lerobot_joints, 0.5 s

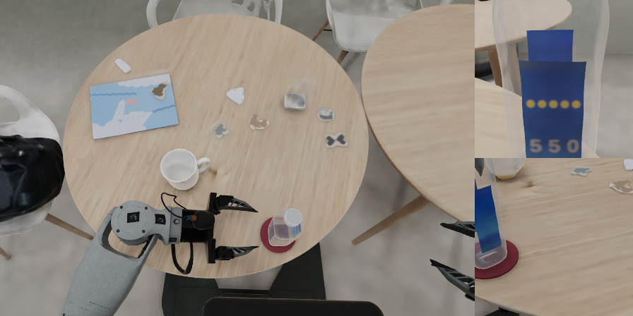R joints -154 -53 160 -113 43 5 89, 192 -343 215, 45 77 -45, 85 -52 -3, 82. L joints 115 -58 -85 -123 -13 8 -68, 228 4 120, 6 -97 -25, -100 -7 0, 81. Camera 107 37 759, 41 2 -91, 4 -100 0
{"right_j1.pos": -154.4, "right_j2.pos": -53.1, "right_j3.pos": 159.5, "right_j4.pos": -113.0, "right_j5.pos": 42.9, "right_j6.pos": 5.5, "right_j7.pos": 88.7, "right_grip.pos": 100, "left_j1.pos": 114.6, "left_j2.pos": -58.4, "left_j3.pos": -85.5, "left_j4.pos": -122.5, "left_j5.pos": -13.1, "left_j6.pos": 7.7, "left_j7.pos": -67.9, "left_grip.pos": 99}

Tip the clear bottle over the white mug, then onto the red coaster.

{"right_j1.pos": -154.4, "right_j2.pos": -53.1, "right_j3.pos": 159.5, "right_j4.pos": -113.0, "right_j5.pos": 42.9, "right_j6.pos": 5.5, "right_j7.pos": 88.7, "right_grip.pos": 100, "left_j1.pos": 115.5, "left_j2.pos": -57.6, "left_j3.pos": -87.2, "left_j4.pos": -122.9, "left_j5.pos": -14.2, "left_j6.pos": 7.5, "left_j7.pos": -68.6, "left_grip.pos": 100}
